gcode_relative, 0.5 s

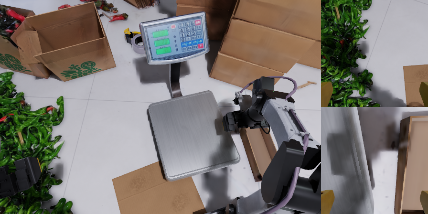R 289 -339 163, 11 0 -99, -17 -99 -2, 94. L 274 358 405, 48 1 -87, 0 -100 -1, 94. Camera 97 23 896, 44 -11 -89, -28 -96 -2

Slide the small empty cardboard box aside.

T1 G91 G1 X3.4 Y-26.1 Z-39.1 A0.4 B4.2 C-1.9 S52.5
